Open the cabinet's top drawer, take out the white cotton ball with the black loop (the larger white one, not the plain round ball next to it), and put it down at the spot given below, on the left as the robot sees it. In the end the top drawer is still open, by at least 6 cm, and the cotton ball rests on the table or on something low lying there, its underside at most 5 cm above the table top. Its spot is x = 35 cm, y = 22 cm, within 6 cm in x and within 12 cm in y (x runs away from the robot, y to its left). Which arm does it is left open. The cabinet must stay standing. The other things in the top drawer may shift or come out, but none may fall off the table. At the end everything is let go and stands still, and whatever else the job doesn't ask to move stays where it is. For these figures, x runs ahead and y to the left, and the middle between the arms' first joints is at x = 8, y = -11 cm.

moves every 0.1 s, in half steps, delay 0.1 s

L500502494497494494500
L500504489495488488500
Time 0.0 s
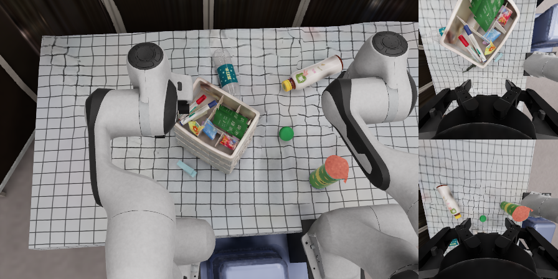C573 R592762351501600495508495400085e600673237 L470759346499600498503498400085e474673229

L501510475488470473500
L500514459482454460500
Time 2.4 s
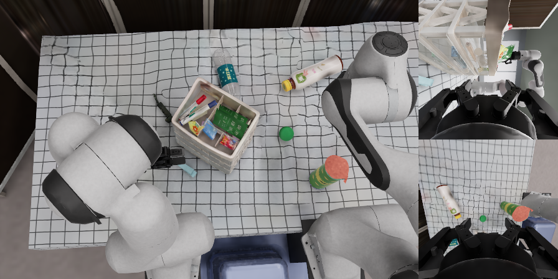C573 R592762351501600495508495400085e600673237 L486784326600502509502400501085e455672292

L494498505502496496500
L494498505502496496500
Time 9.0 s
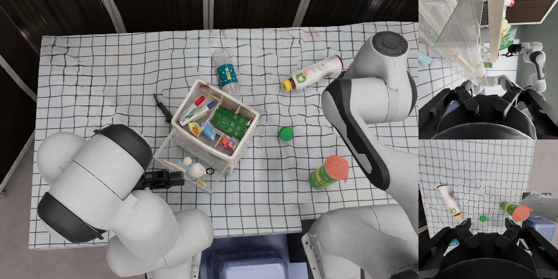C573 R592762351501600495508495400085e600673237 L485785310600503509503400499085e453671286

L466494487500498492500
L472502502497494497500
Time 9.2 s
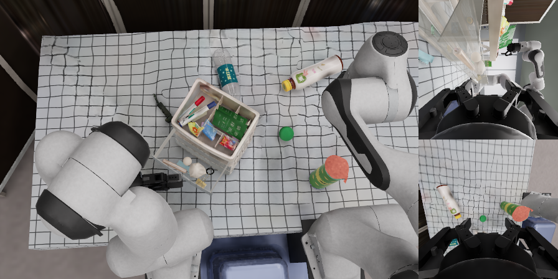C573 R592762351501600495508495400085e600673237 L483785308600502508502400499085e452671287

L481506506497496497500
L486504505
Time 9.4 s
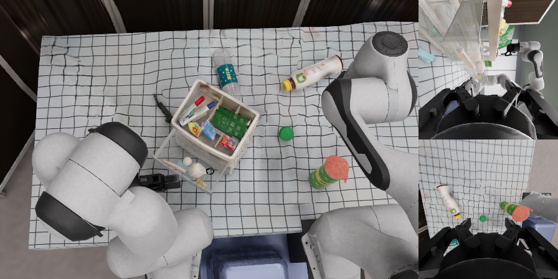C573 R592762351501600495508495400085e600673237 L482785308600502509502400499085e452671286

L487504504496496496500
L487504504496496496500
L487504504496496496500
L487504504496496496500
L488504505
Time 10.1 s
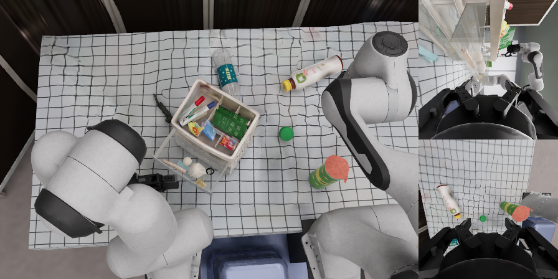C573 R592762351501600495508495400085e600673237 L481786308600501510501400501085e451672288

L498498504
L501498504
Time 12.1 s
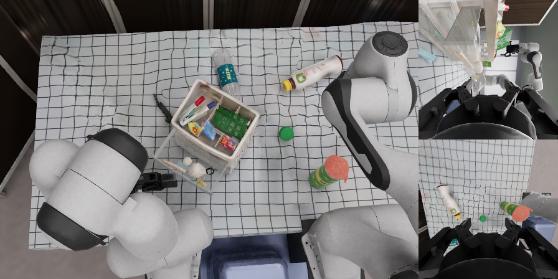C573 R592762351501600495508495400085e600673237 L480782308600505508505400501076e454669278

L504448519495510592491e677536155
L503460533500512603500e684570187
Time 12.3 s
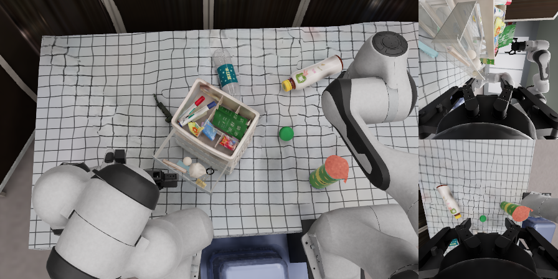C573 R592762351501600495508495400085e600673237 L480778308598518503517402506062e461667261

L498464542504512611500
L493468542506512612500
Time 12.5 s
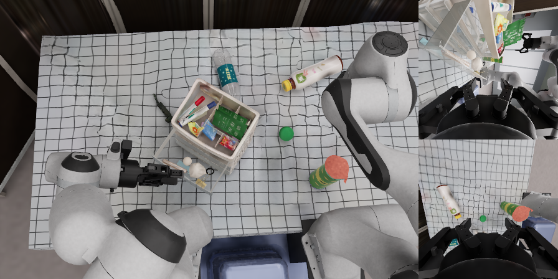C573 R592762351501600495508495400085e600673237 L482775311590543495543410505062e474670239

L489478535503510612500
L493496525499506608500
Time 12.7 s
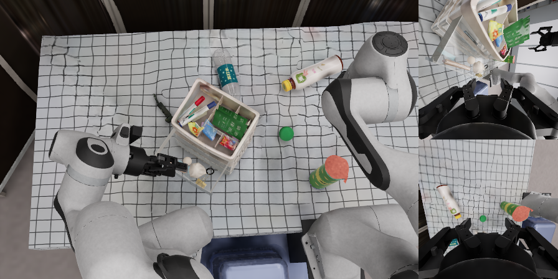C573 R592762351501600495508495400085e600673237 L482772314580560492560420502062e481674228

L498508521498506606500
L511522515500504603500
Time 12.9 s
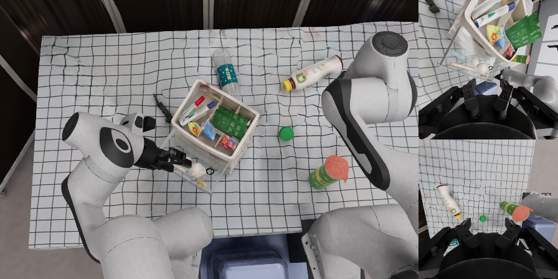C573 R592762351501600495508495400085e600673237 L483771316562578489578438499062e487681219

L521528511503502603500
L532538505509498601500e530590418
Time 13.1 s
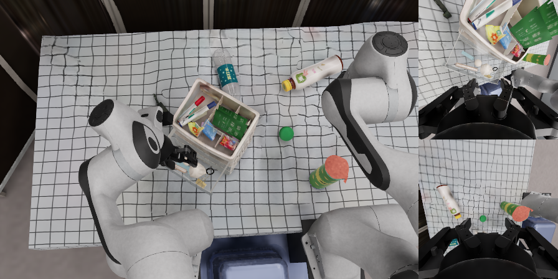C573 R592762351501600495508495400085e600673237 L486772316541590487591458497062e490686213

L537544501515498598500e521584429
L527556505517496577500
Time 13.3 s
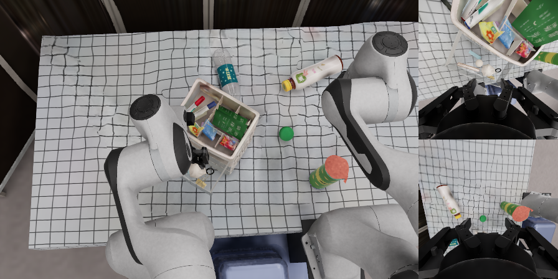C573 R592762351501600495508495400085e600673237 L490775316518597486598481494062e492691207

L515566510516494559500
L499560514513492534500
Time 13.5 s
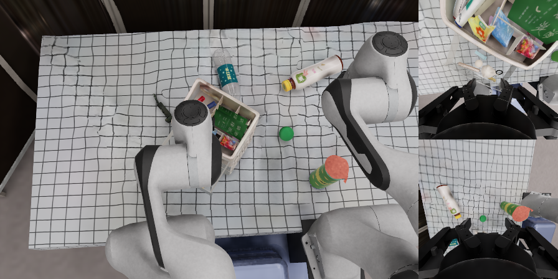C573 R592762351501600495508495400085e600673237 L494779315498599489600501492062e493696204

L491552514508492520500
L491534514504492510500
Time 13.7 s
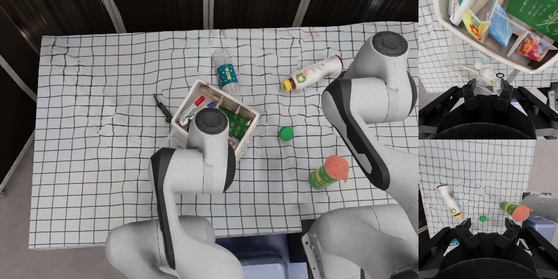C573 R592762351501600495508495400085e600673237 L494783316489599492599510492062e493697203

L495522513503494506500
L498512513504494504500e511490512
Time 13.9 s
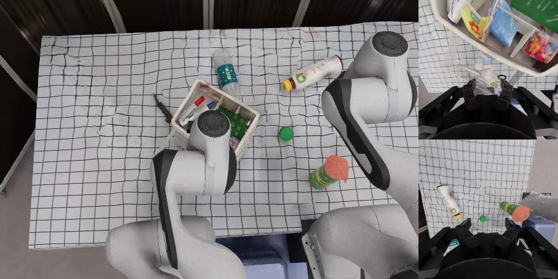C573 R592762351501600495508495400085e600673237 L493785316488599493599512493062e493697203

L500508511504494504500e511494509
L498508513504494504500
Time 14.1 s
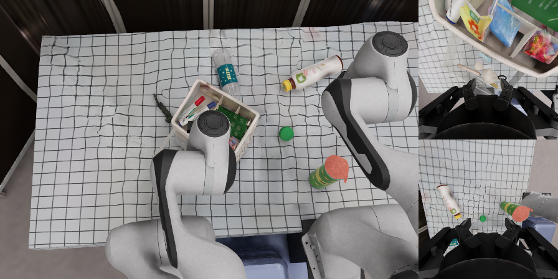C573 R592762351501600495508495400085e600673237 L493785316488599492599512493062e493697203

L497506511504494504500
L495506510503494503500
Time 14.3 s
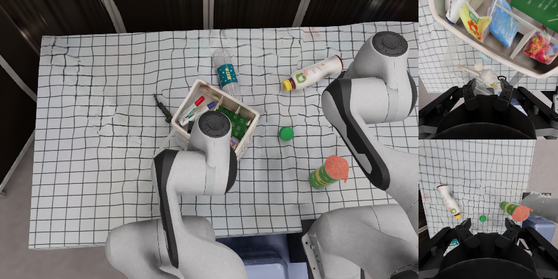C573 R592762351501600495508495400085e600673237 L493786316487599493599513493062e494697203

L498504507
L497502506
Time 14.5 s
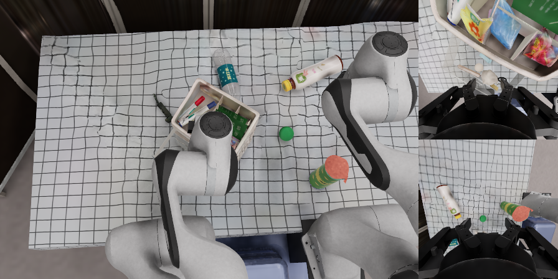C573 R592762351501600495508495400085e600673237 L493786317486599494599514495062e494696204

hold
hold
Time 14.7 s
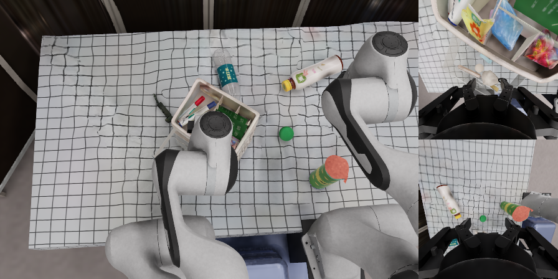C573 R592762351501600495508495400085e600673237 L493786317486599494599514495062e494696204

hold
hold
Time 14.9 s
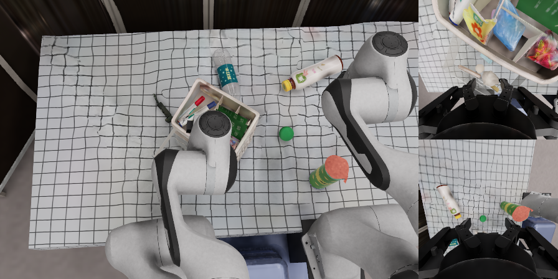C573 R592762351501600495508495400085e600673237 L493787317486599494599514496062e495696204

L503496500
L503496500
L503496500
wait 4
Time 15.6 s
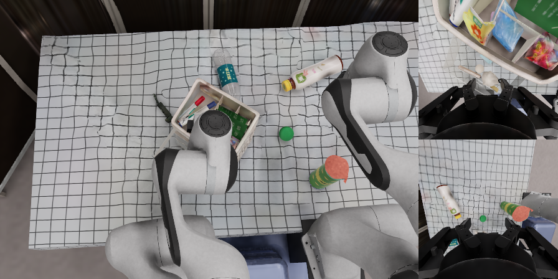C573 R592762351501600495508495400085e600673237 L493786318486599494599514496062e495696204

hold
L501508499
L506518500
L506528500497500500500
L503538500
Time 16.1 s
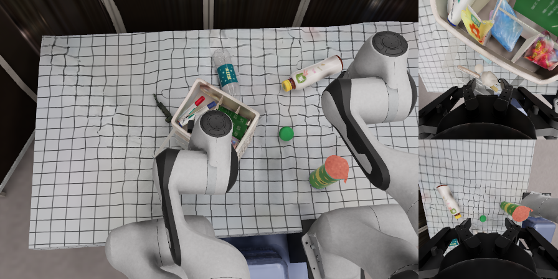C573 R592762351501600495508495400085e600673237 L494787317486599494599514496062e495695205

L499540501
L496540501e513484520
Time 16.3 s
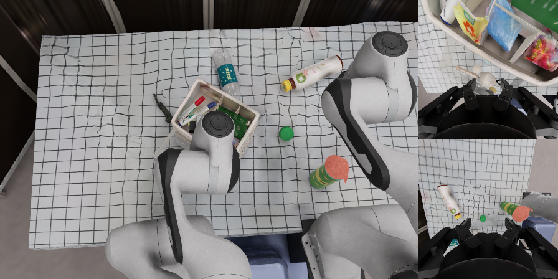C573 R592762351501600495508495400085e600673237 L494789317486599493599514495062e495694206

L496532501e515490516
L494526503
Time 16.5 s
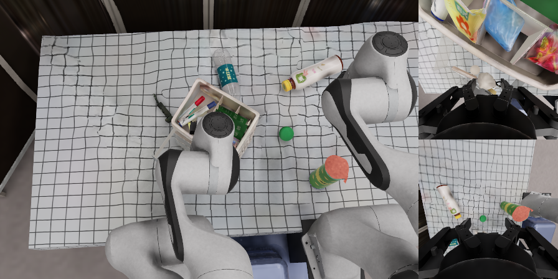C573 R592762351501600495508495400085e600673237 L495791317486599492599513495062e496693207

L491516505
L491512505
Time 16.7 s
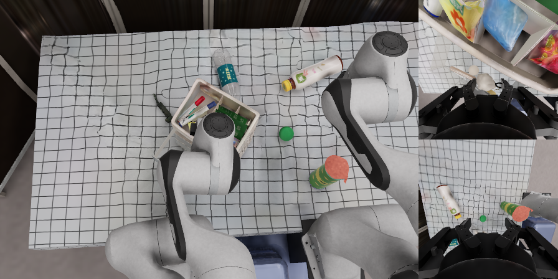C573 R592762351501600495508495400085e600673237 L495793317486599492599514496062e497693208

L490508504
L491508503
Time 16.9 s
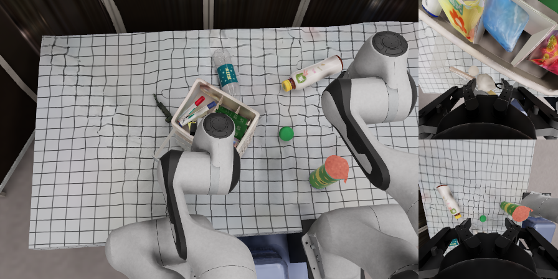C573 R592762351501600495508495400085e600673237 L495793317486599492599514496062e497692208

L491508503
L491508503
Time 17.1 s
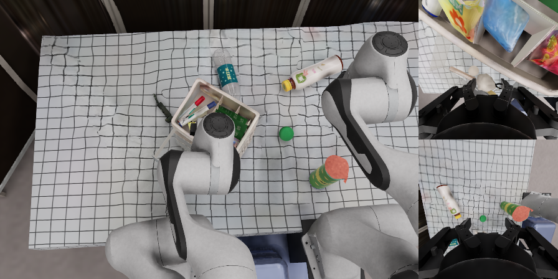C573 R592762351501600495508495400085e600673237 L495793317486599492599514496062e497692208

L493506501501502501460
L496504501500502500460
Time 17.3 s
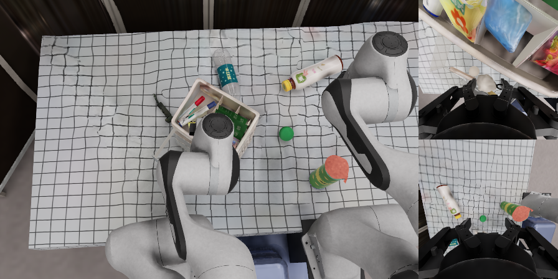C573 R592762351501600495508495400085e600673237 L494794317486599492599514496058e497692208

L499502501500502500460
L496502501500502500461
